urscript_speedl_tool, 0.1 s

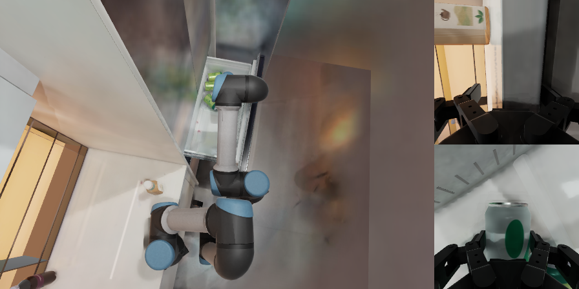R 67 1520 766, 2 100 -7, -68 -4 -73, 60. L -249 1333 33, -95 26 19, 26 96 -5, 85. Camera 2083, 0 96 29, 100 0 0

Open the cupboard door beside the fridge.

speedl(in_tool([0.008, 0.014, 0.003, 0.00, 0.00, 0.00]), a=5) # right
rq_move(194) # right
speedl(in_tool([-0.003, 0.009, 0.002, 0.00, 0.00, 0.00]), a=5) # left
rq_move(0) # left
